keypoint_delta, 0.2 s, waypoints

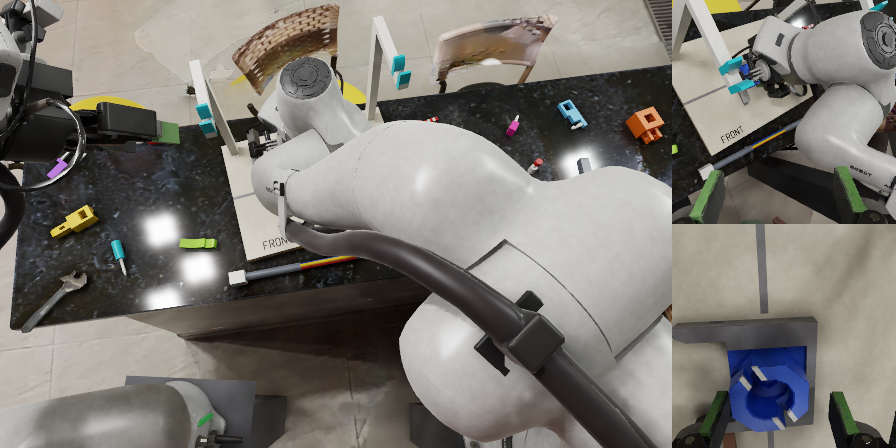R -51 856 416, -1 99 11, -25 -11 96, 68. L -224 495 277, 54 78 30, 84 -52 -15, 73. Camera 917, -1 95 32, 100 1 0

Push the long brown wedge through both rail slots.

R537471456468501510504495506 L500499500503499499496503501
